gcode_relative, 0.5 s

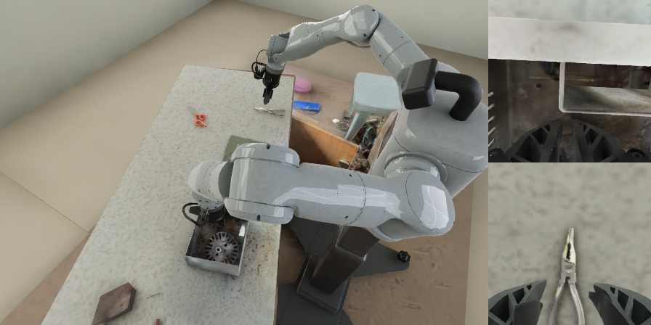R 546 -351 69, 15 6 -99, 32 -95 -1, 43. L 414 270 15, 0 0 -100, -93 -38 -1, 7. Camera 128 572 853, 32 -54 -78, -86 -51 0

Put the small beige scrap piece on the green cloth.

T1 G91 G1 X0.0 Y0.0 Z0.0 A0.0 B0.0 C0.0 S43.9
T2 G91 G1 X0.2 Y-0.7 Z22.8 A-0.2 B0.0 C0.0 S0.0
